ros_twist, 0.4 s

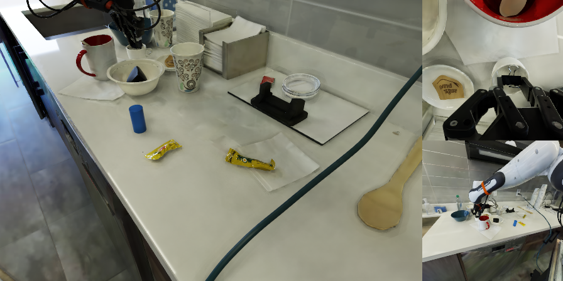R 725 257 63, 17 -2 -99, 17 99 1, 32. Camera 69 -422 387, 67 40 -63, 51 -86 -1

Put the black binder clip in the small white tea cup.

twist: {linear: {x: -0.001, y: 0.000, z: -0.001}, angular: {x: 0.00, y: 0.00, z: 0.00}}
gripper: {position: 0.005}
